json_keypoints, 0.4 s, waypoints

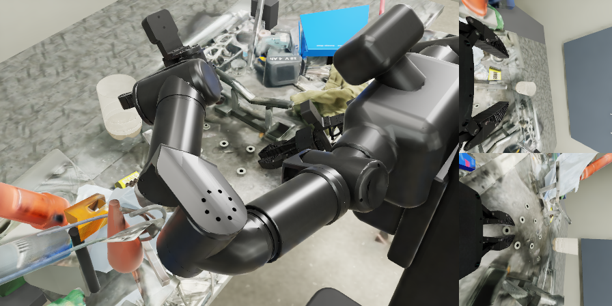R 338 -60 18, 71 51 -48, 58 -82 -1, 23. L 474 217 360, 80 -14 -59, -17 -99 0, 105. Camera -197 774 1005, 44 -56 -70, -78 -62 0
{"right": {"points": [252.0, -120.7, 75.9, 325.2, -42.1, 18.2, 350.2, -77.5, 17.8]}, "left": {"points": [377.8, 233.0, 429.8, 463.4, 154.9, 359.8, 484.0, 278.4, 359.3]}}

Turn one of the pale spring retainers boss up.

{"right": {"points": [262.2, -115.5, 112.4, 333.8, -45.6, 44.3, 353.5, -70.4, 47.1]}}
